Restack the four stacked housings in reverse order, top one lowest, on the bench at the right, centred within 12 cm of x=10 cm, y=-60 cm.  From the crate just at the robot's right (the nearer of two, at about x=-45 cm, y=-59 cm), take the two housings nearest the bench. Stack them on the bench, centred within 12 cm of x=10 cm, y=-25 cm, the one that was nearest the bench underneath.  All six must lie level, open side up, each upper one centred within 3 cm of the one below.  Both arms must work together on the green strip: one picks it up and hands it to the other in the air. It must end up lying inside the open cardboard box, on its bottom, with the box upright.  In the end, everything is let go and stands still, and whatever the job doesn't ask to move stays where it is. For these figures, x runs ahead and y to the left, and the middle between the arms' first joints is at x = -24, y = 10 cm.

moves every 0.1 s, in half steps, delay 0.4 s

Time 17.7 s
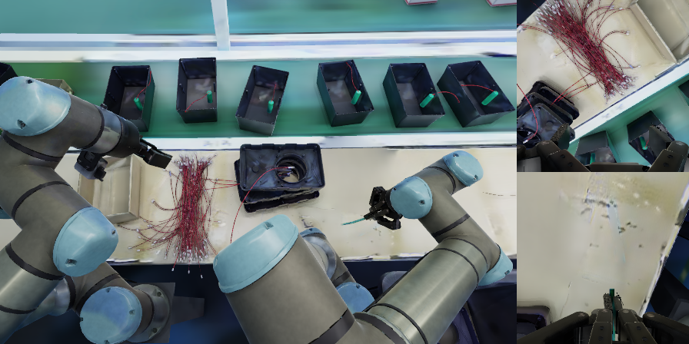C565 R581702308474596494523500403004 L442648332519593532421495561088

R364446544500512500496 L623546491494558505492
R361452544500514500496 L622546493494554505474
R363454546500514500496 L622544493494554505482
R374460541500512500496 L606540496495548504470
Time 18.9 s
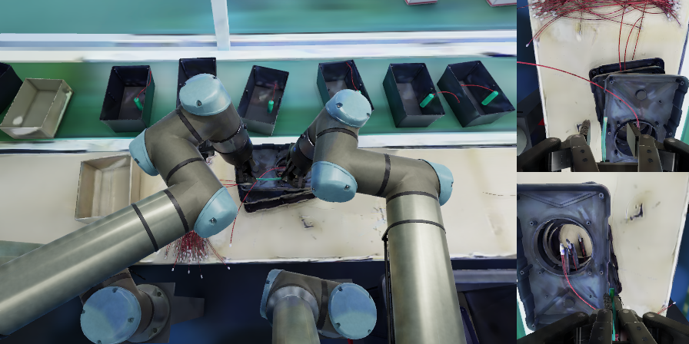C565 R518677328474597500502500400004 L497669328526597501497500600044

L512510501500500500495
L523524502500500500495
L532538500500500500491
L529544501
L522540501500500500483
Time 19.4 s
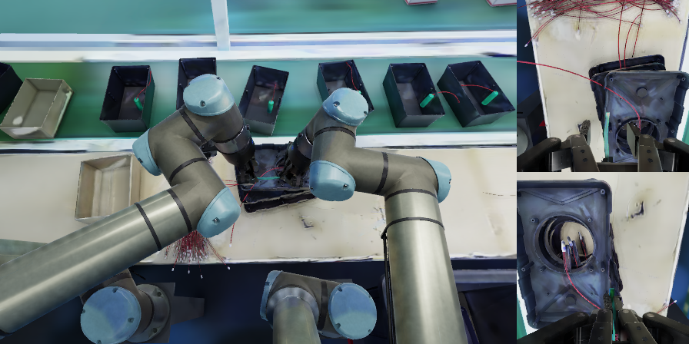C565 R518676328474597500502500400004 L498669328526597501499500600044

L514536500500498500487
L506522499500498500466
L503512500499500502478
L500502500499500502479
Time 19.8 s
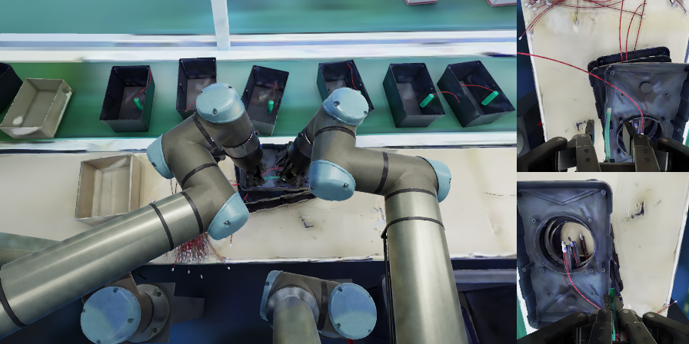C565 R518676328474597500502500400004 L502674328526597501499500600035

L501502498499500502495
L501502498500500500495
L501502498500500500495
hold
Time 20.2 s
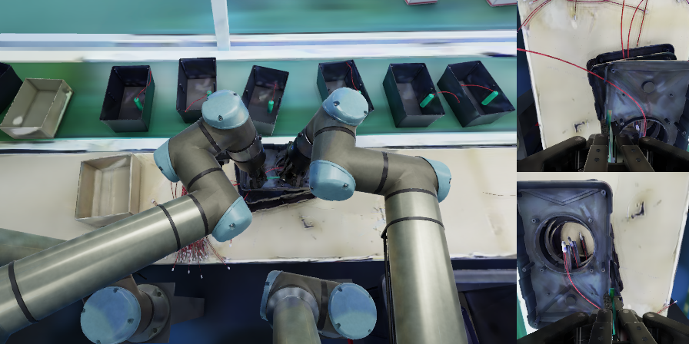C565 R518676328474597500502500400004 L504679328526597501498500600005

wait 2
R498500499499500502535 L498500499
R498500499499500502535
R503498500499500502535 L481498499
R512498501500500500525 L464494499
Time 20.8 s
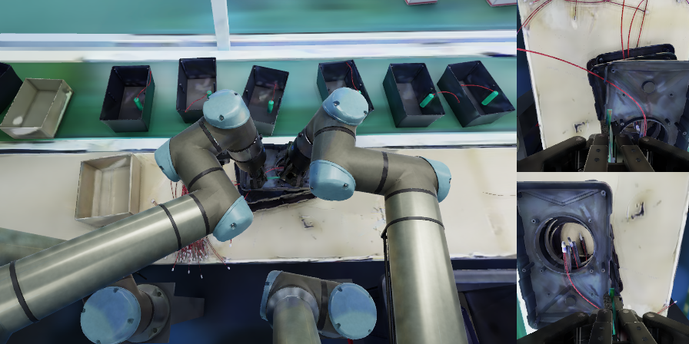C565 R518676328474597500502500400004 L504679328526597501498500600005

R520496499500500500513 L421492501500494500495
R526494498 L392492500500488500495
R526494498 L360504502500466500495
R523496499 L352512501500448500495
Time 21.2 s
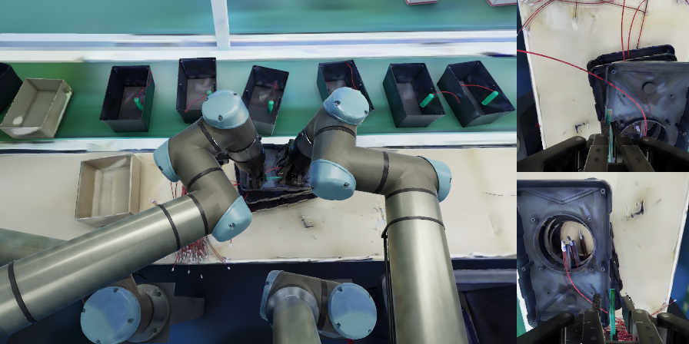C565 R518676328474596499502500400032 L503678328526597501498500600005

R511502498501500496500 L344522503500434500495
R504504498500500493500 L346520504500436500495
R491510496500500490500 L346522504500436500495
R483514493500500490500 L346522504500436500495
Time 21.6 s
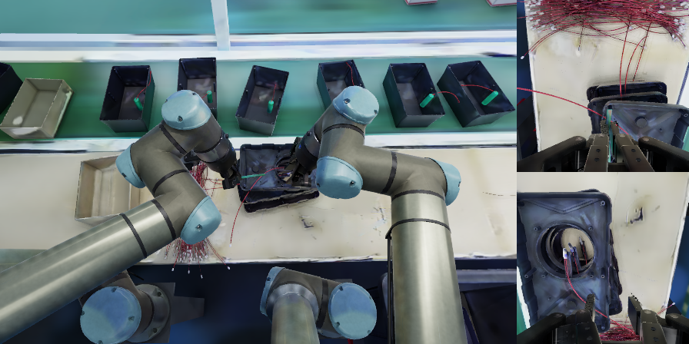C565 R522675328473596500502500400039 L483678328525597504485500599005

R469522493500500486500 L344524503500434500495
R464526492499498484500 L344522503500434500495
R455530491498498482500 L344522503500434500495
R454532489498500482500 L344524503500434500495
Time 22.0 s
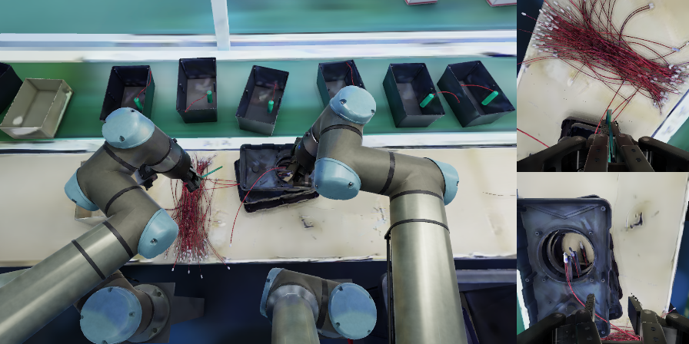C565 R522676328478597500502500400039 L455682329522597513447500585005

R454530489500500483500 L344528503500434500495
R460528491499500484500 L345530501500432500495
R469522493499498487500 L348538501500432500495
R475520494501500488500 L349542499500434500495
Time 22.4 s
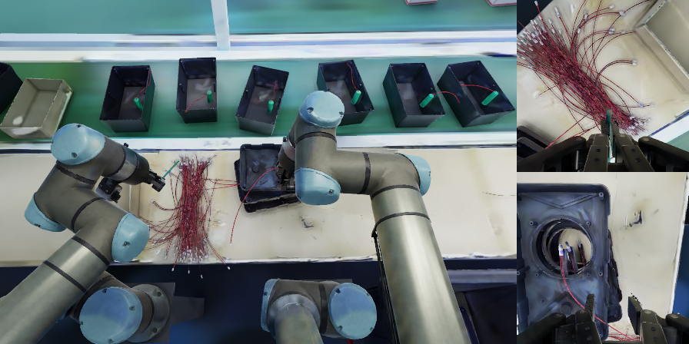C565 R515680327487599500503500400039 L427686330515597521417500556005

R482512497500500493500 L362546498500442500495
R488510496499500494500 L374546499500448500495
R495506497 L411538498500462500495
L438528498500472500495
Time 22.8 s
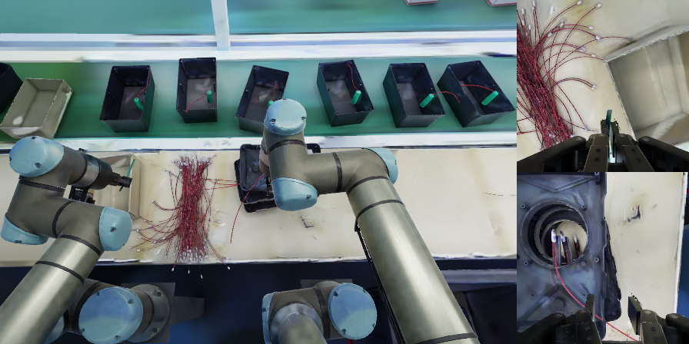C565 R509684326496600500503500400039 L402691330506597525403500522005

L474512499500488500495
L487506501
hold
hold
